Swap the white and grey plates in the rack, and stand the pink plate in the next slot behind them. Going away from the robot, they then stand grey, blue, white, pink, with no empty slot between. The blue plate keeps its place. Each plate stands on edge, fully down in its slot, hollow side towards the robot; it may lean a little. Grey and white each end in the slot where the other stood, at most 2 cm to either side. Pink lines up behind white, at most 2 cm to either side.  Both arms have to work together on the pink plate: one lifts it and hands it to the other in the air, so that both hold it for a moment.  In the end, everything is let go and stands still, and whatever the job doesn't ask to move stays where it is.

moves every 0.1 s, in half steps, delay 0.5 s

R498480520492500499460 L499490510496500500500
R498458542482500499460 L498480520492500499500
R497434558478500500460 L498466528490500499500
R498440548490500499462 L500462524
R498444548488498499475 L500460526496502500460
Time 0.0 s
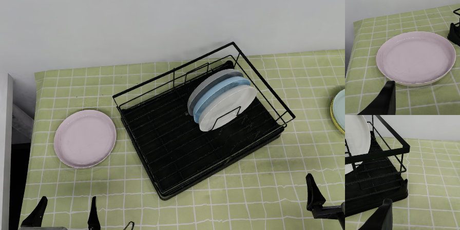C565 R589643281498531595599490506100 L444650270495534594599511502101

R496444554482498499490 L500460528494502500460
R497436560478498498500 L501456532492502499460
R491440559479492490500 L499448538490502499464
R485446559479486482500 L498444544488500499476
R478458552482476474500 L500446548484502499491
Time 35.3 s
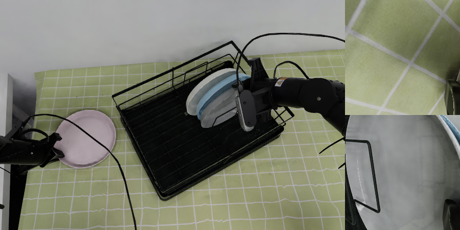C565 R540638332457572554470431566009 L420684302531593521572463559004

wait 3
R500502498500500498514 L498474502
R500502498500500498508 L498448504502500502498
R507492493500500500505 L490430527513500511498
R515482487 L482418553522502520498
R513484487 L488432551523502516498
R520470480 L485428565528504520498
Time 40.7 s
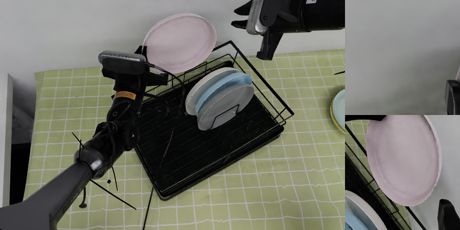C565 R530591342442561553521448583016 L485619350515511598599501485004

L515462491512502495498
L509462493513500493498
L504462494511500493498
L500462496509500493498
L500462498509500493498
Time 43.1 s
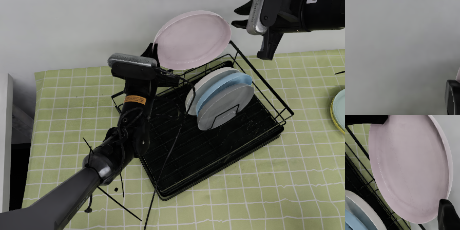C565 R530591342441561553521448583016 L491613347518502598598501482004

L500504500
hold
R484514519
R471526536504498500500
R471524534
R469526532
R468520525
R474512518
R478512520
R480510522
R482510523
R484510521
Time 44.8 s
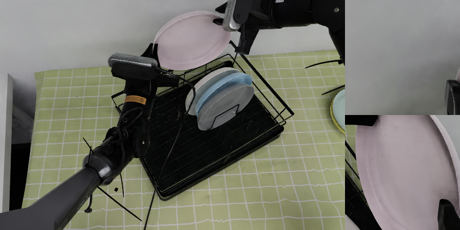C565 R523599351440561553520447583016 L491614347518502598598501482004

R491506511
R493504507
R498500506
R498500506502502498483
R498500504502502498483
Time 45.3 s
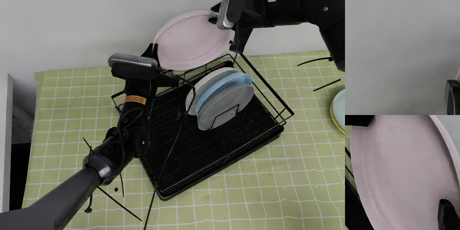C565 R521600353440561553520447583016 L491614347518502598598501482004

R498498506502502500490
R500498506502502500491
R500498506502502500491
R500498506
R500498504
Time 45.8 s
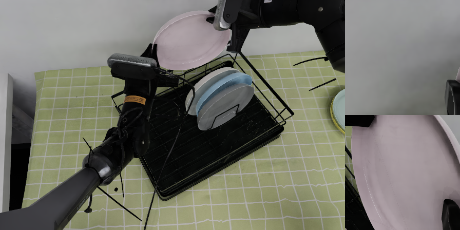C565 R520601353440561552519448583010 L490614347517503598599501483004

R500498504
hold
hold
hold
hold
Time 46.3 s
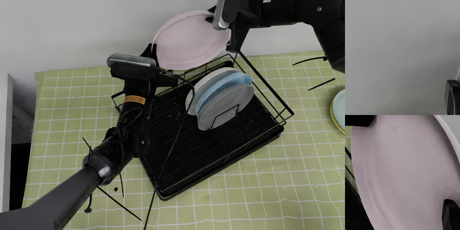C565 R520601353441561552519448583010 L490614347517503599599501483004

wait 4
L502500500500500500518
L502500500500500500518
L502500500500500500512
R501496490 L492500503
R499496488 L492500503
R499496488 L494500503
R501496488 L488500477
R501496490 L482500450
R501496490 L463502439500494500500
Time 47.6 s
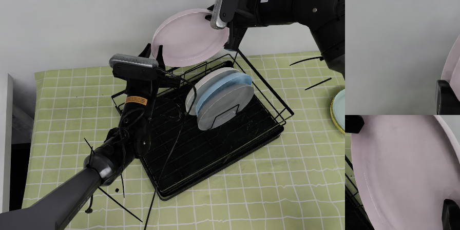C565 R520602355442560554520446582010 L491614347518503598598501482020

R500494494 L443506443500488498500
R506500495504492494491 L421508463498480498520
R510512495507486487491 L405508478498476498520
R514518495507482483491 L401508490498474500511
R518524496508480481491 L397510489498474500500
R516524497508480481491 L401510488498474500500
R516522499507482483491 L409510486496476498500
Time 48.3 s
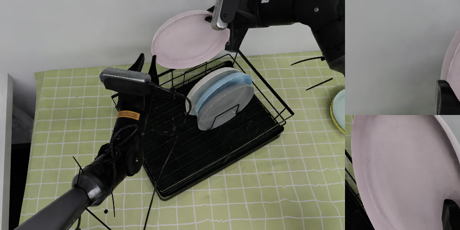C565 R520602354441561553519447583010 L487612338516501599599502484025

R512522501505484484491 L421510489496478498500
R516530501506480480491 L447510492496486498500
R518536503506478478491 L468512493496492500500
R516534503503482482491 L482512495
R513534507501490488491 L486512497
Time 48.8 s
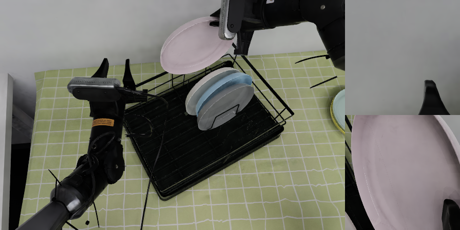C565 R522604352441564549503441581010 L469612336501500600600502499040

R509530509499496492491 L488512497
R509532509497498494491 L488512497
R511536509494498496491 L490510497
R511540509493498493491 L492508497
R511540509493498493491 L496506500
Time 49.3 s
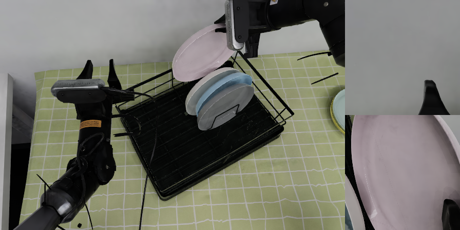C565 R526607351443569545487438578010 L462612335495501600600501505040

R509536507492498495491
R507530507494498496491
R505526506
R502524504
R502522504
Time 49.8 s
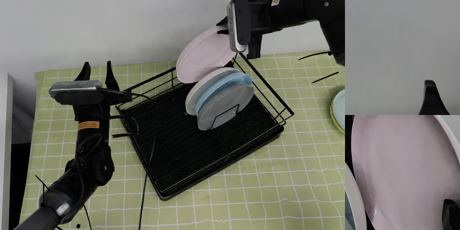C565 R527610352444570543484439578010 L461613334494502600600502506040

R502522504
R502520504
R502518504
R502512502
R502506500
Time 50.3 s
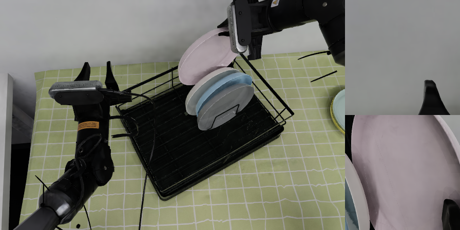C565 R528611352444571542483440578010 L461613334493502600600501507040

hold
hold
hold
hold
hold
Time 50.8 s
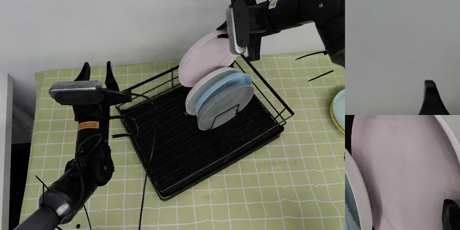C565 R528613353445572541482441579010 L461613334493502600600501507040

hold
R504510502
R510522503498502500491
R508532505
R504530504
R500534502
R500542500
R500550498
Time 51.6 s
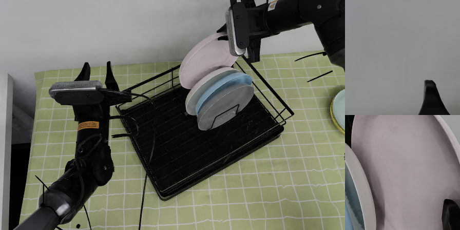C565 R529617352445574539481444580010 L461613334493502600600501507040

R500550498
R500540498
R500530498
R500524498
R500518498
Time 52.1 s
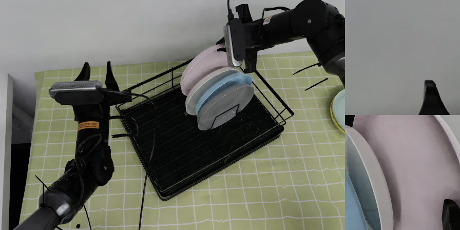C565 R530626353446574539482444581010 L461613334493502600600501507040

R500516498
R500512498
R500510500
R500510500
R500510498
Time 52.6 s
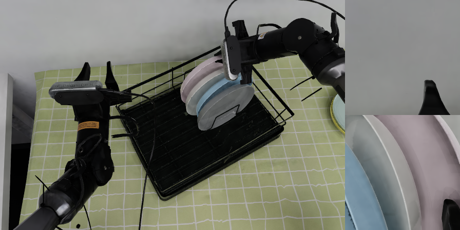C565 R530636352445574540482443581010 L461613334493502600600501507040

R500508500
hold
hold
hold
hold
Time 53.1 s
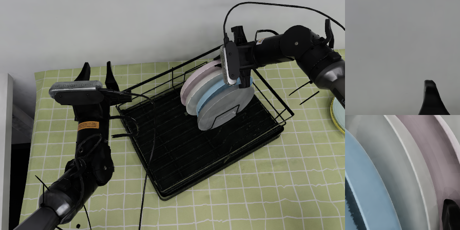C565 R530639352445574540482443580010 L461613334493502600600501507040

hold
hold
R500498500500500500514
R498498500500500500506
hold
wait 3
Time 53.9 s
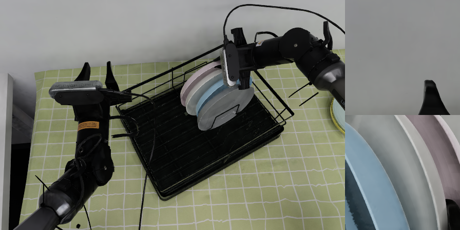C565 R530640352445573540482443580010 L461613334493502600600501507040

hold
R504492494
R511484491
R519472486
R530464480
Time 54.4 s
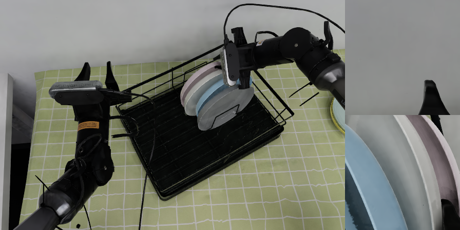C565 R530640352445573541483443580016 L461613334493502600600501507040

R542450473
R551438470
R563434465500500498524
R575438462498500496524
R588440461496500496514
R594440462
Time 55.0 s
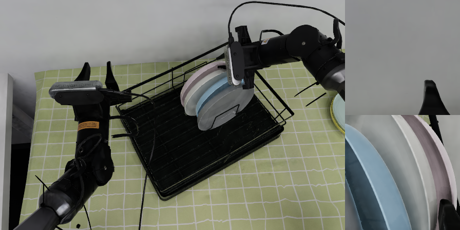C565 R533634349444572541483442580015 L461613334493502600600501507040

R566462473
R535480487
R510496495
R502500496
hold
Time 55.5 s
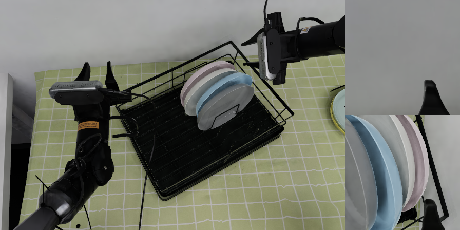C565 R545620344444572542485442580039 L461613334493502600600501507040

hold
hold
hold
R504502500
hold
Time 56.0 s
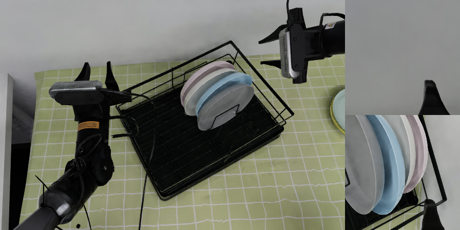C565 R551616341445573541485443581039 L461613334493502600600501507040

hold
hold
hold
hold
hold
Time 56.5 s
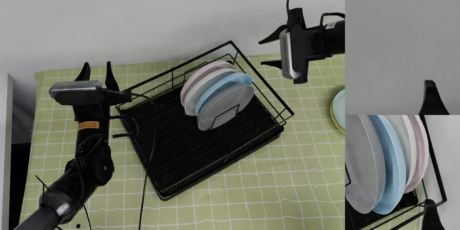C565 R551616341445573541483443580039 L461613334493502600600501507040

hold
hold
hold
hold
hold
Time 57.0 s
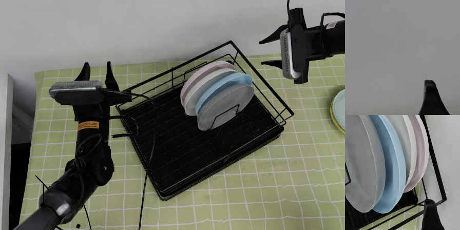C565 R552616341445573541483442580039 L461613334493502600600501507040

hold
hold
hold
hold
hold
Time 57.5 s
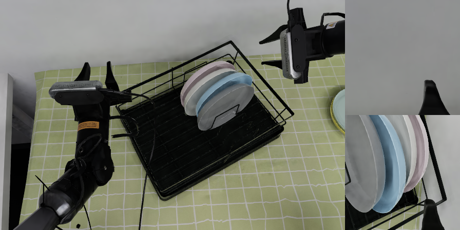C565 R552616341445573541483442580039 L461613334493502600600501507040

done
